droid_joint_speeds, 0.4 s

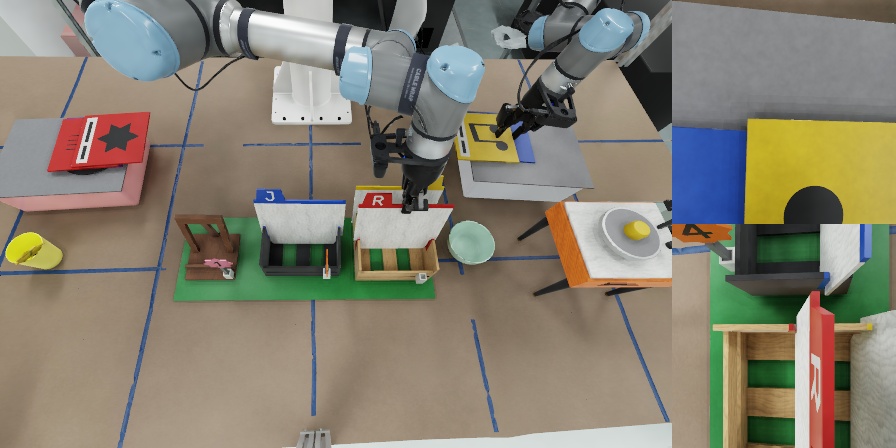R joints 31 -5 49 -92 102 160, 547 204 212, 17 -1 -99, -99 3 -17, 5. L joints -43 -64 -118 -132 -122 -56, 280 551 130, -1 -12 -99, -8 -99 12, 49. Camera 853 14 801, -42 6 -91, 5 100 4

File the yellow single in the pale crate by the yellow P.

[-0.01, 0.00, -0.16, 0.16, -0.01, 0.01, 1.00, 0.00, 0.00, 0.00, 0.00, 0.00, 0.00, 0.45]
